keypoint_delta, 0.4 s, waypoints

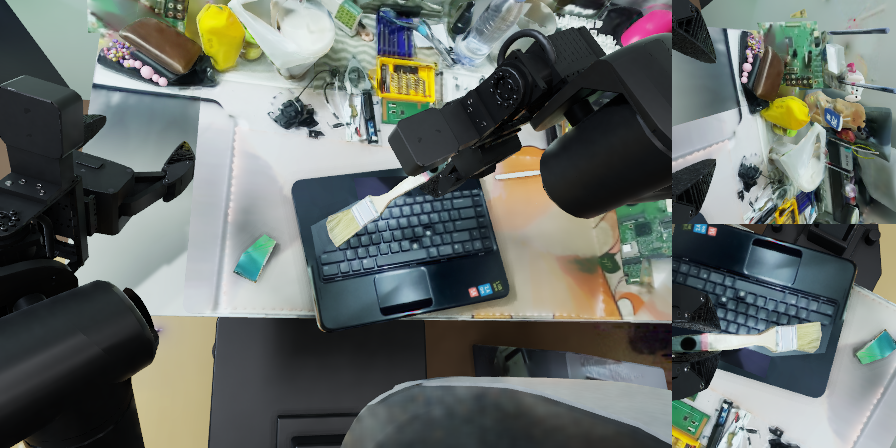R 231 543 202, -5 100 -3, -46 0 89, 19. L -127 529 234, 22 59 77, 97 -2 -26, 92. Camera 707, 19 95 23, 98 -20 0

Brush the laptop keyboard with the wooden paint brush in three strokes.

R478529492497501506503500494
